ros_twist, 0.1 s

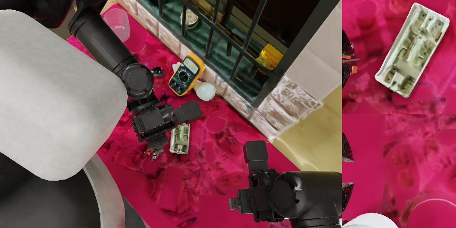R 297 -275 78, 1 0 -100, 76 -65 0, 29. L 242 20 38, 0 0 -100, -35 -94 0, 9. Camera 119 -177 939, 24 25 -94, 73 -69 0

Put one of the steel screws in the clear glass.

right_twist: {linear: {x: 0.000, y: 0.000, z: 0.000}, angular: {x: 0.00, y: 0.00, z: 0.00}}
right_gripper: {position: 0.028}
left_twist: {linear: {x: 0.004, y: 0.006, z: -0.025}, angular: {x: 0.00, y: 0.00, z: 0.00}}
left_gripper: {position: 0.008}
